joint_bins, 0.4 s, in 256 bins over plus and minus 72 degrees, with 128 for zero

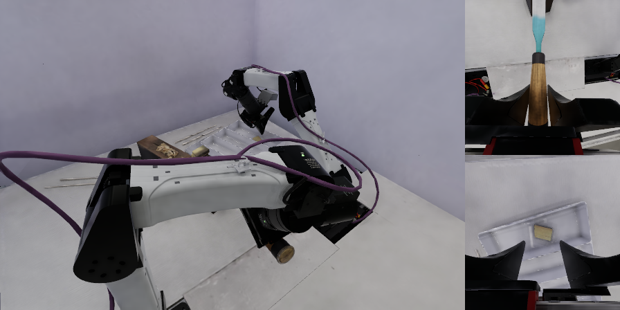R joints 1 136 125 -84 36 94, 449 -363 80, -4 -58 -81, -100 3 2, 72. L joints -111 91 84 -87 -41 -107, -10 21 181, 65 -17 -74, -12 -98 12, 33. Camera -251 274 633, 65 -47 -60, -59 -81 0

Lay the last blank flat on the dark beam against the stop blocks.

127 128 121 137 125 129 196 128 128 128 128 128 128 60
